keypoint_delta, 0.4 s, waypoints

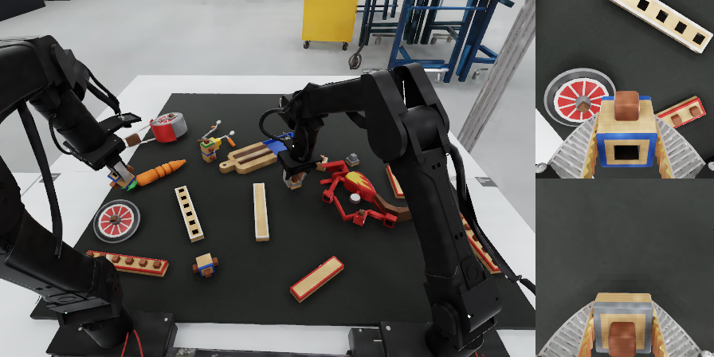R 67 525 599, -13 99 6, 89 9 45, 31. L -305 368 449, 13 97 21, 81 2 -59, 31. Camera 566, -1 66 76, 100 1 0

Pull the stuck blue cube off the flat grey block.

R496521496543505513489498485 L501496500480499519530501483
